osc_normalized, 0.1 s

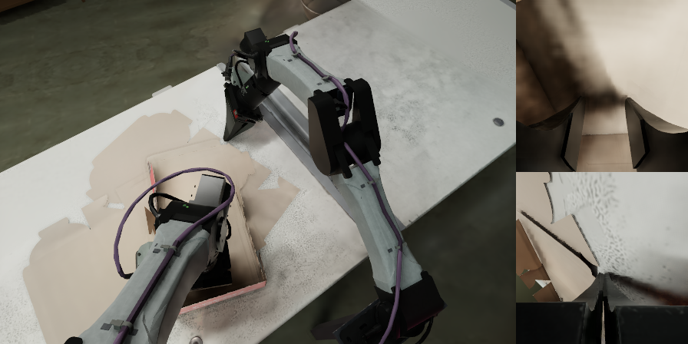R 518 -181 14, 20 64 -74, -18 -72 -67, 0. L 256 -8 20, 7 15 -99, 93 -37 1, 43. Camera 99 -1 685, 39 -25 -89, -54 -84 0

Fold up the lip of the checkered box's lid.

[0.013, 0.026, -0.005, -0.006, -0.014, 0.000, 1.00, 0.000, 0.000, 0.000, 0.000, 0.000, 0.000, 0.01]
